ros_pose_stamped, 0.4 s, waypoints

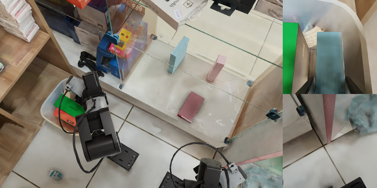R 92 -215 171, 53 -27 -81, -45 -90 1, 98. L 131 417 23, 6 67 -74, 100 2 9, 30. Camera -73 -11 1065, 30 18 -94, 51 -86 0
right_pose: {position: {x: 0.0918, y: -0.2149, z: 0.1715}, orientation: {x: 0.926, y: -0.216, z: 0.302, w: 0.075}}
right_gripper: {position: 0.0982}
left_pose: {position: {x: 0.1310, y: 0.4170, z: 0.0233}, orientation: {x: -0.640, y: -0.678, z: -0.283, w: 0.226}}
left_gripper: {position: 0.0297}

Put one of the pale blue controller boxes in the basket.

left_pose: {position: {x: 0.1281, y: 0.4104, z: 0.0149}, orientation: {x: -0.645, y: -0.680, z: -0.269, w: 0.221}}
left_gripper: {position: 0.0158}
